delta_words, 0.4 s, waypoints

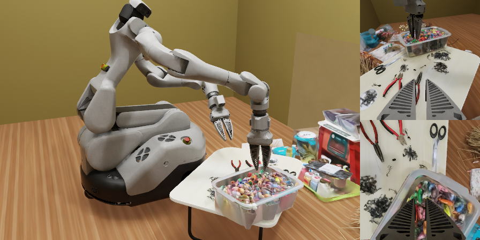R 345 765 1507, 9 100 -2, 91 -9 -42, 25. L 237 755 1811, 24 60 -77, -97 8 -24, 24. Base. Head -54 47. Camera 895, 0 34 94, 100 0 0

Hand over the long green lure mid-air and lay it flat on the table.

R left 4 down 21 near 5 cw 1 open 1 L right 0 tipaway 0 B500500500
